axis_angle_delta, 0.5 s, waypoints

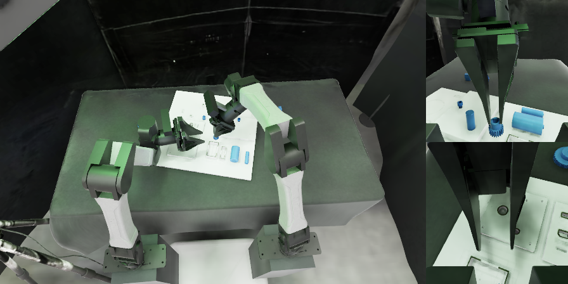R 393 -47 92, -13 69 -71, 99 12 -6, 12. L 382 14 92, 14 -99 -4, -99 -14 -1, 36. Camera -117 -12 889, 51 -2 -86, -7 -100 -2

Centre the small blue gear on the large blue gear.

right position: -0.2 0.3 1.4; rotation: 0.25 -0.80 0.54 3.7; gripper: 0.5
left position: 0.2 -0.5 0.1; rotation: -0.02 0.38 0.93 1.3; gripper: 3.7
